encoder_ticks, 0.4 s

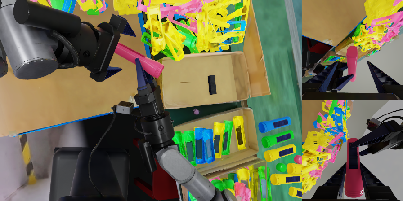R joints -2 -41 36 -131 70 28 -118, 423 -92 271, 90 43 11, -31 44 85, 42. L joints -67 39 -30 -95 82 76 -33, 444 -52 263, 19 -65 -74, 86 -25 44, 98. Camera 297 27 853, 4 -26 -96, 7 -96 27
2022,1577,2461,555,2845,2362,703,42,1282,2495,1704,971,2980,2908,1677,98

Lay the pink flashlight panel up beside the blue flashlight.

1994,1567,2366,645,2741,2410,786,25,1282,2495,1704,971,2980,2908,1677,98
